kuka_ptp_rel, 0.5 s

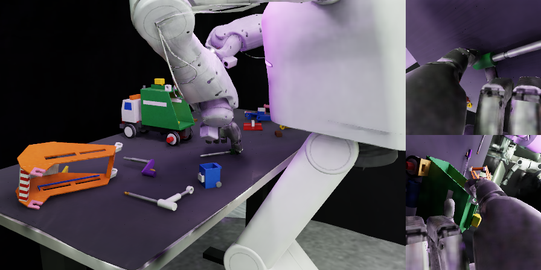R joints 85 -43 -2 70 -53 38 2, 484 -113 183, -49 68 -54, -81 -15 56, 26, tips -39 -78 199, -35 -109 197, -18 -75 99, 1 -78 91, 19 -87 80. L joints 87 -37 -41 107 -103 -11 -16, 273 5 10, -19 -25 -95, 79 -61 0, 13, tips -40 85 193, -39 106 194, -17 75 101, 3 76 93, 21 82 84. Camera -227 922 338, 54 -80 -26, -83 -56 0

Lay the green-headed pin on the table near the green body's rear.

R: GRIP(27.7)
L: PTP_REL {A1 4.09, A2 -3.64, A3 0.03, A4 2.72, A5 1.21, A6 2.01, A7 2.62}
L: GRIP(0.0)
